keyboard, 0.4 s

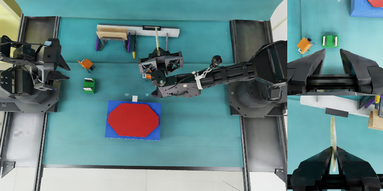R 57 680 330, -4 54 84, -98 12 -13, 4. L -264 646 228, 49 87 -1, -1 0 -100, 25. Camera 869, 0 97 22, 100 0 0

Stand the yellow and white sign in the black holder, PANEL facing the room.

R> a7 f3 w42 k15 e21 j16 x4
